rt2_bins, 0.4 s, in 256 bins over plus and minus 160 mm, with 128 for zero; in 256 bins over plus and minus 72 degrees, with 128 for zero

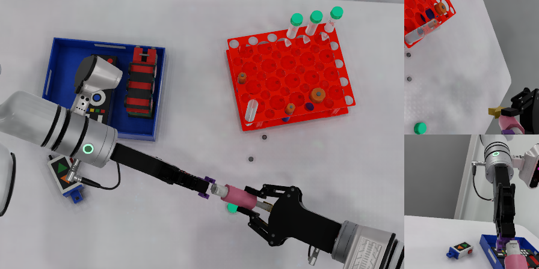R 281 -39 175, 43 84 -33, 90 -37 23, 24. L 303 39 201, -26 -83 -49, -35 -39 85, 19. Camera 172 31 932, 27 0 -96, 0 -100 0

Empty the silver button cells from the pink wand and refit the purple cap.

0 128 128 128 128 128 128 255 126 125 131 128 128 128 228
